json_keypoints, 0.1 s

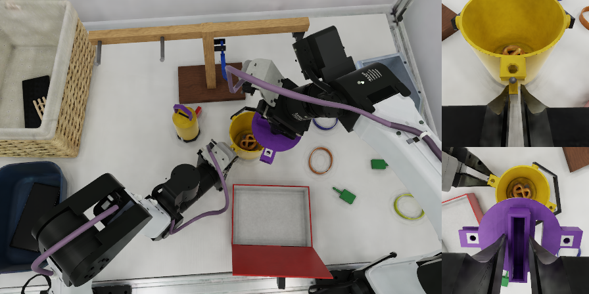R 328 -129 199, 25 50 -83, 92 -40 3, 23. L 312 -41 39, 64 -73 -22, -75 -66 1, 8. Camera 68 -4 811, 33 -1 -94, -7 -100 -1
{"right": {"points": [298.0, -189.4, 298.9, 308.5, -120.7, 198.7, 347.8, -138.0, 200.2]}, "left": {"points": [235.1, 47.4, 65.7, 301.5, -49.9, 39.0, 322.8, -31.2, 38.8]}}

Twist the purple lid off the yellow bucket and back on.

{"right": {"points": [270.0, -211.3, 314.6, 314.3, -154.0, 218.4, 329.5, -166.9, 219.8]}, "left": {"points": [235.1, 47.4, 65.7, 304.6, -47.3, 39.0, 319.6, -34.1, 38.8]}}
